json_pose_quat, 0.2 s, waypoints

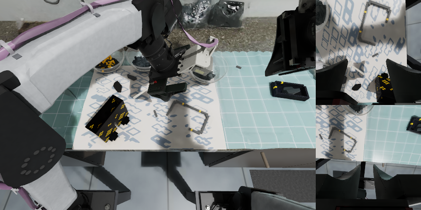R 282 -259 284, 47 4 -88, 10 -100 0, 28. L 322 -36 160, -7 -50 -86, -98 18 -2, 86. Camera 54 -7 550, 46 1 -89, 1 -100 -1
{"right": {"position": [0.282, -0.259, 0.284], "rotation": [0.010, -0.969, -0.047, -0.242], "gripper": 0.028}, "left": {"position": [0.322, -0.036, 0.160], "rotation": [0.196, 0.614, -0.744, 0.177], "gripper": 0.086}}

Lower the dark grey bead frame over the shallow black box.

{"right": {"position": [0.286, -0.235, 0.259], "rotation": [0.032, -0.960, -0.130, -0.244]}, "left": {"position": [0.313, 0.011, 0.182], "rotation": [0.180, 0.659, -0.707, 0.185], "gripper": 0.087}}
